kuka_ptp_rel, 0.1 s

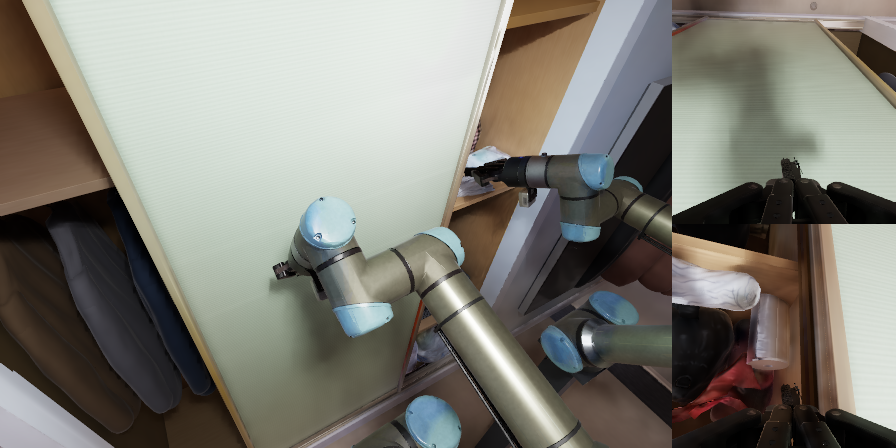R joints 92 -126 128 -155 -79 -6, 417 -100 1468, 86 23 -46, -27 96 0, 0. L joints 92 -127 111 -105 -92 3, 339 443 1442, 50 0 -87, 0 100 0, 0. Camera -155 615 2063, 64 -34 -69, -47 -88 0

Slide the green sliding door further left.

R: PTP_REL {A1 0.66, A2 0.35, A3 -0.13, A4 -0.27, A5 -0.70, A6 0.46}
L: GRIP(0.0)
